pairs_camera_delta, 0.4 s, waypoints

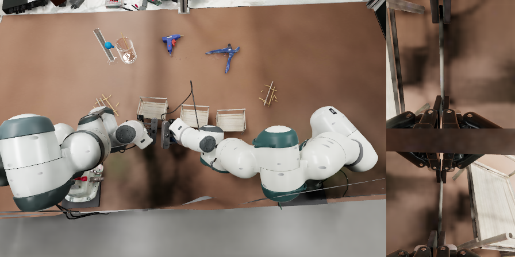R -150 3 1191, -60 -17 78, 9 -99 -15, 5. L -260 -9 1199, -4 -8 100, -10 99 8, 4. Camera 1145, 0 -34 -94

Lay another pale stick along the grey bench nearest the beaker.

R: position x=+0 y=-3 z=-14 rotation rx=-3.6 ry=-0.4 rz=+0.1 grip=+13 | L: position x=+1 y=-8 z=-29 rotation rx=-7.1 ry=-0.7 rz=+0.4 grip=+14
